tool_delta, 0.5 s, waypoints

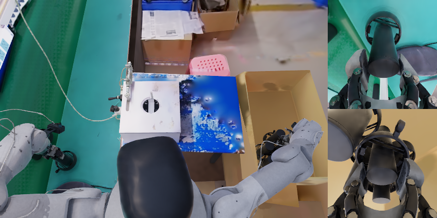R 643 1220 363, -1 100 -1, 70 -1 -71, 62. L -505 1020 270, 1 100 0, 97 -1 -26, 52. Camera 1181, -1 90 44, 100 1 0

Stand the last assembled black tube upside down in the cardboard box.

R499501470500500500501 L501503473500500500479
